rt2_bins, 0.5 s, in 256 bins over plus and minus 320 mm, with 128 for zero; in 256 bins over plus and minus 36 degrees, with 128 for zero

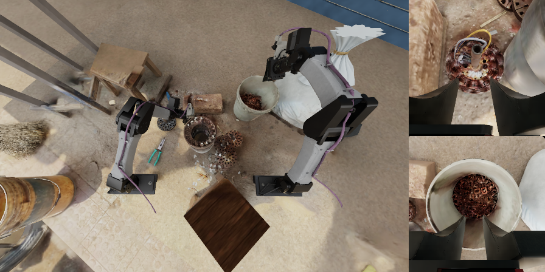R 564 -330 338, 54 8 -84, 14 -99 0, 30. L 415 85 94, 0 -89 -46, -100 1 -2, 53. Camera 97 12 884, 24 0 -97, 1 -100 0

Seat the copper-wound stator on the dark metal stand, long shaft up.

0 128 128 128 128 128 128 166 128 114 126 128 128 127 102
